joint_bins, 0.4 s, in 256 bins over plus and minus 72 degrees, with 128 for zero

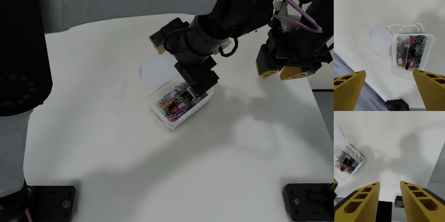R joints 21 86 64 -65 -6 21, 239 -198 122, 1 12 -99, 0 -99 -12, 38. L joints -59 121 104 -76 -23 -10, 260 4 116, 30 24 -92, -69 -61 -39, 94. Camera -60 30 513, 48 -1 -88, -1 -100 0

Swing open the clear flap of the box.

128 128 128 128 128 128 104 128 128 125 131 128 128 255
